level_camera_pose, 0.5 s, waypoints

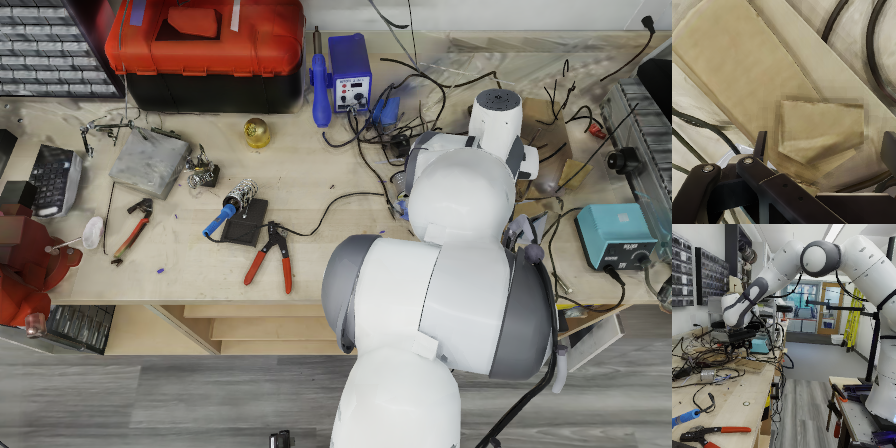R 334 880 474, 19 98 -10, -52 19 83, 82. Camera 936, 0 89 45, 100 0 0
R583720369519598490448519583082

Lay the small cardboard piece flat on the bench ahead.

R584724368519598489442520579081
